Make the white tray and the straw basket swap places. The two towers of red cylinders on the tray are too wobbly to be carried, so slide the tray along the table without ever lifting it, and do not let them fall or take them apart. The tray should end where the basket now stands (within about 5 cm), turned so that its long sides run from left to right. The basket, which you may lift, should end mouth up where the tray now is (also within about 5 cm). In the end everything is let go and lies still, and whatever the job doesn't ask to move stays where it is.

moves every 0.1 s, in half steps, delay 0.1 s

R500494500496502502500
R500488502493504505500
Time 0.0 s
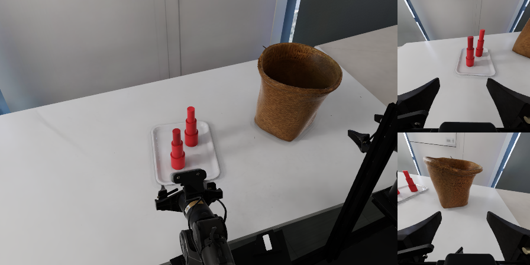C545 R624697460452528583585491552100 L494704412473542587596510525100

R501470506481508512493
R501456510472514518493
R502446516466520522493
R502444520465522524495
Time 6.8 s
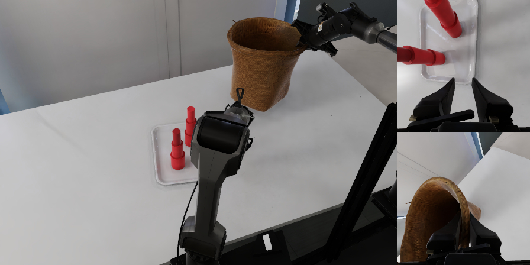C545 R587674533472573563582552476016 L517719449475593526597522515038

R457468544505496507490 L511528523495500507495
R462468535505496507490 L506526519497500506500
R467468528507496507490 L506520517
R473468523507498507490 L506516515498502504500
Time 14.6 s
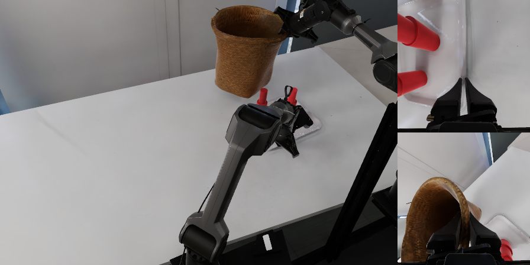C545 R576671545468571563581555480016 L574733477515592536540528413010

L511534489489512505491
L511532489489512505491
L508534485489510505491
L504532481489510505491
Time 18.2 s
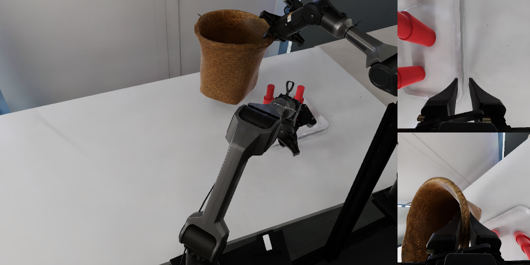C545 R560670534459570559582556491016 L575730475516593532532526409026

R434510454498484496490 L480418468505494493500
R435512449498484496490 L475420463503494494500
R437512445498482496490 L473424457503492494500
R441512445498484496490 L470430455503492494500
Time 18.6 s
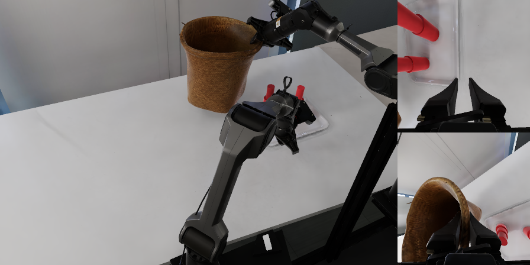C545 R548670526453570554583556499016 L570720467516594532535525410026

R442514441498484496490 L468436454503492494500
R442514439500482496490 L466440450503492494500
R446516438500482496490 L466444452503492494500
R450516436500482498490 L466448450503492494500
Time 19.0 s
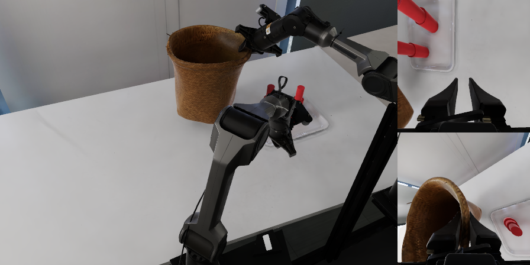C545 R538671515449570549583556507016 L564714457515594531539523411026

R450512434500484498490 L463452448503490494500
R452506435500484500490 L463456448501490494500
R453504431502484500490 L463462446501490494500
R453508429502482500490 L461466444501492494500
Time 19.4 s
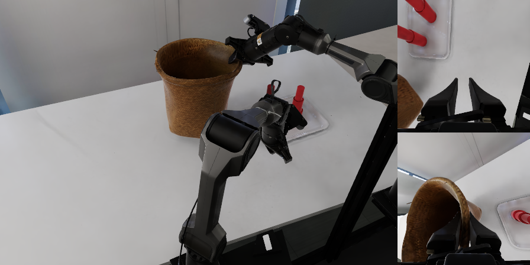C545 R530673503445571543582555514016 L558710447515594530543521412026

R456510433502484500490 L461470446501492494500
R456518435502484500490 L461474444501490494500
R458526435502484500490 L459478441501490494500
R463526442502486500490 L461482446501490494500
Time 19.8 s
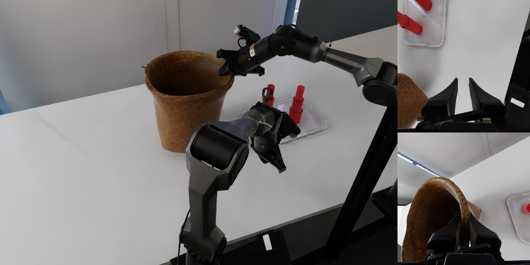C545 R522676491441571538580555522016 L550708436514595529546520414026

R473530461502490500490 L466486454503490494500
R483528478502494500490 L473488463503492494500
R491526489 L478488470503492494500
R496522497 L483486480503494496500
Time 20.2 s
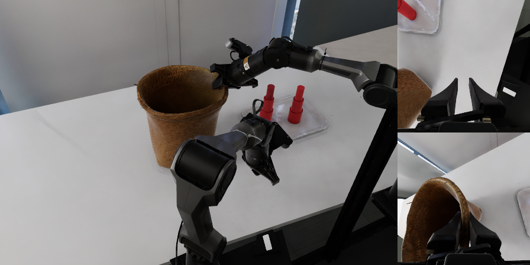C545 R518681485439571534579555526016 L545709427514595528549518415026

R496518497 L488484485503494496500
R496512498502498502490 L491484489503494496500
R498512498 L491486493505496495500
R500512500 L491486495505496495500
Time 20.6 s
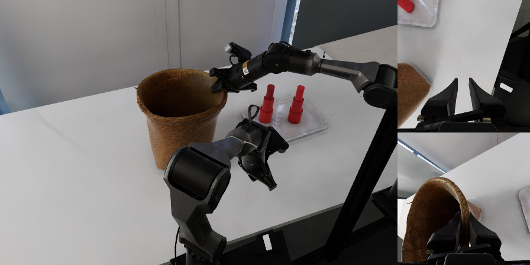C545 R518683485438570535578556526016 L542710423513595528552517416026

R500514500 L491486495505496495500
R500516498 L494486497505496495500
R500518500 L496486498505498495500
R502516500502498496540 L498484504505498495500
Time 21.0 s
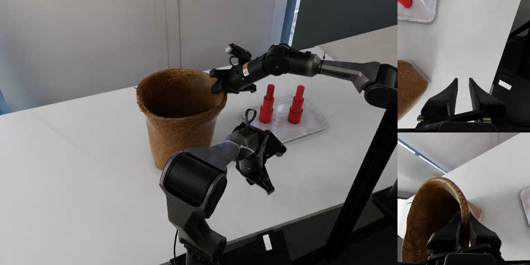C545 R518684485437569535578557527016 L541710421513595527553517417026

R502514498502498496540 L501482508505498495500
R504516498499498494532 L503482510505498495500
R504518498499500492512 L503482510505498495500
R506522499499500492500 L503482508505498495500
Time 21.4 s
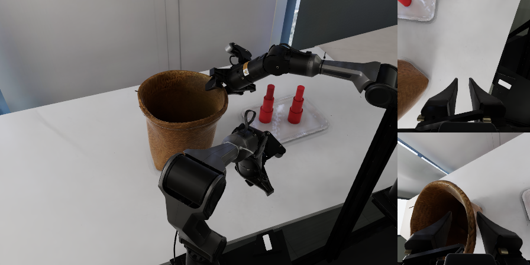C545 R517683484436568535577558527056 L540710421513595528553517417026

R506522499499500492500 L503484508505500495500
R506520499499498492500 L503488508
R504520500499498492500 L505492505
R504516502 L505494505
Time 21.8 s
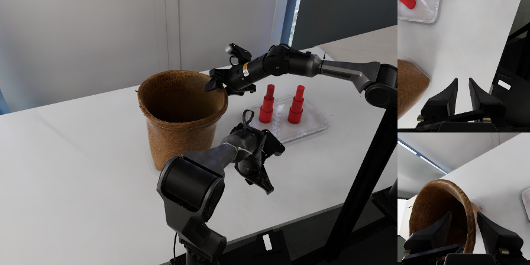C545 R517684484437570535578557527056 L540709421515595529554517417026

R502508502 L502494504
L502496504
hold
hold
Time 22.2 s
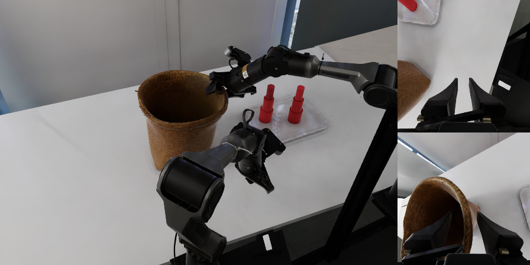C545 R518686484438571534579555527056 L541708421515594530553517417026

R510484497
R521470493
R545438486
R567410484
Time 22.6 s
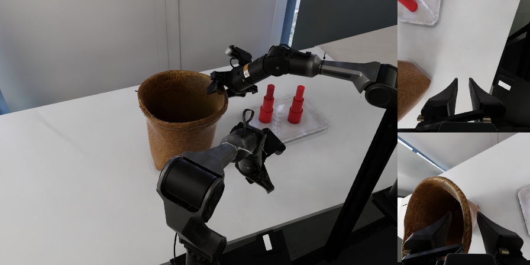C545 R520683483439571534579554528056 L541708421515594530553517417026

R569408490
R564418496
R540454499
R522480499
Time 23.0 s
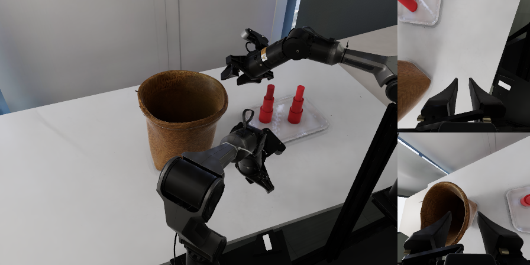C545 R530669481438571534579555529056 L541708421515594530553517417026

R508490501
R504492502
R504490502
R504490502
R504492502
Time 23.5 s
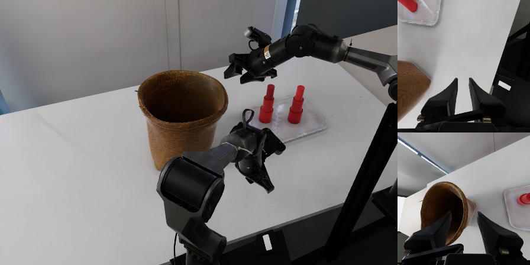C545 R530669481439571534579555528056 L541708422515594530553517417026

R504494502
hold
hold
hold
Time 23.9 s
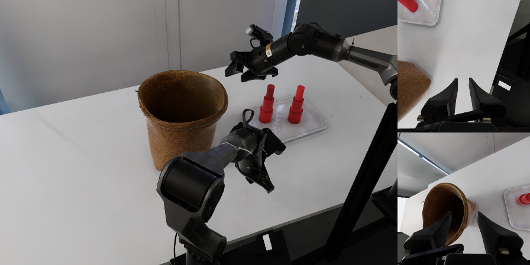C545 R531668482438570534578555528056 L541708422515594530553517417026

hold
hold
hold
hold
hold
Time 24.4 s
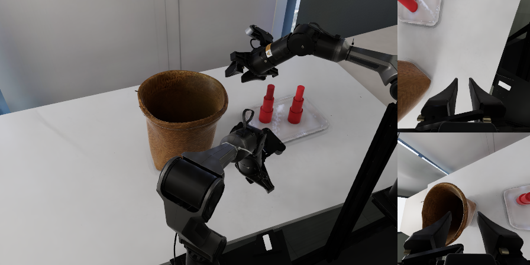C545 R531668481438571534579555528056 L541708422515594530553517417026

hold
hold
hold
hold
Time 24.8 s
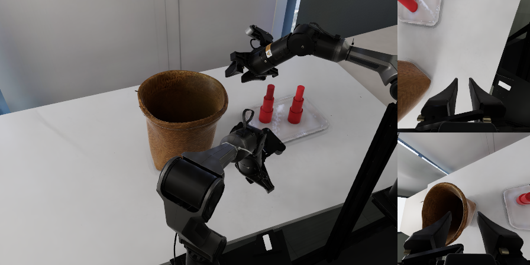C545 R531668481438571534579555528056 L541708422515594530553517417026

hold
hold
hold
hold
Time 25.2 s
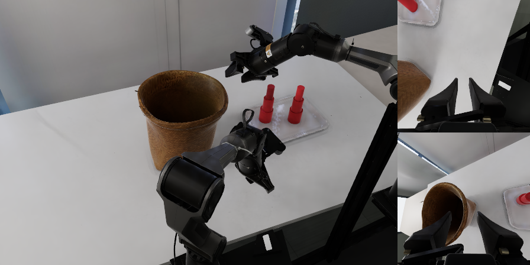C545 R531668481438571534579555528056 L541708422515594530553517417026

done
